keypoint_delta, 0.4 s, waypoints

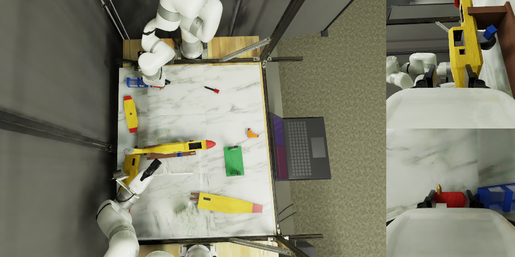R -184 1245 450, 0 100 1, -99 0 14, 53. L -158 1135 43, 63 4 77, -5 100 -1, 43. Camera 1284, 0 98 17, 100 0 0

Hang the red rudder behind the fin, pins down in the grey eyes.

R500500500460500506540500494 L508386511464558490506593495
